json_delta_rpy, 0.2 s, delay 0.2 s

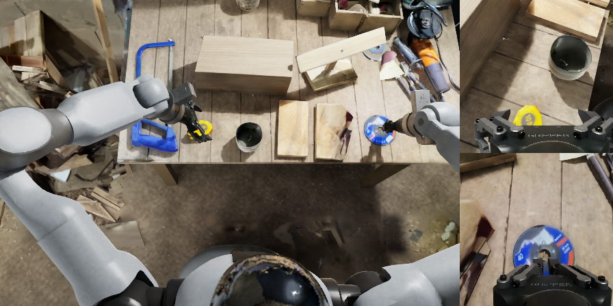R 511 -473 43, 31 1 -95, 3 -100 0, 9. L 498 110 100, 12 -44 -89, -94 -33 4, 101. Camera 67 42 1169, 30 0 -95, 0 -100 0

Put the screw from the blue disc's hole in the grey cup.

{"right": {"position": {"x": 2.6, "y": 0.9, "z": -8.2}, "rotation": {"roll": 0.0, "pitch": 0.0, "yaw": 0.1}, "grip": 0.10}, "left": {"grip": 1.00}}
